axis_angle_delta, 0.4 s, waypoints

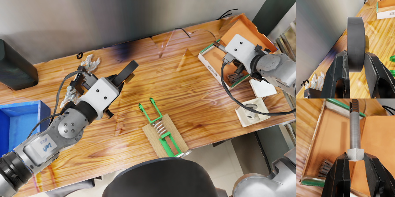R 331 -316 85, 61 0 -79, 52 -76 40, 19. L 319 27 161, 61 -70 -37, -80 -52 -32, 19. Camera 87 15 698, 30 -8 -95, -27 -96 0

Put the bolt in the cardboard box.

right position: 0.2 -0.1 -1.9; gripper: 0.0
left position: 0.0 -0.1 0.1; rotation: -0.88 -0.35 -0.33 0.4; gripper: 0.0
